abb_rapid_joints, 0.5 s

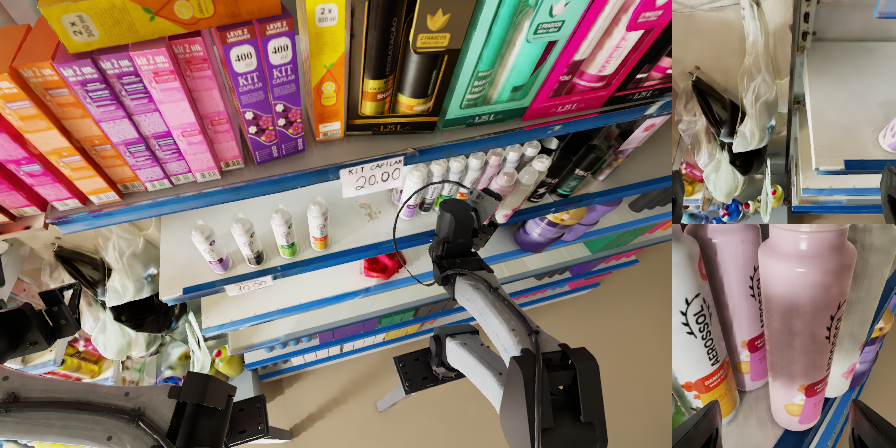R joints -8 54 22 11 45 15, 265 -408 83, 55 -79 -27, -82 -57 1, 63. L joints 70 65 88 -86 51 56, 190 388 253, 83 0 -56, 1 -100 1, 98. Camera -81 18 707, 53 -14 -84, -25 -97 0
T_ROB_R: MoveAbsJ [-7.8,54.5,21.7,10.8,45.3,15.5], vmax, fine, tool0;
T_ROB_R: g_MoveTo 62.6;
T_ROB_L: MoveAbsJ [70.1,65.3,88.3,-86.0,51.0,56.0], vmax, fine, tool0;
T_ROB_L: g_MoveTo 98.2;

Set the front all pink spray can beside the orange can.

T_ROB_R: MoveAbsJ [-13.0,64.9,26.2,16.0,45.8,15.8], vmax, fine, tool0;
T_ROB_R: g_MoveTo 63.5;
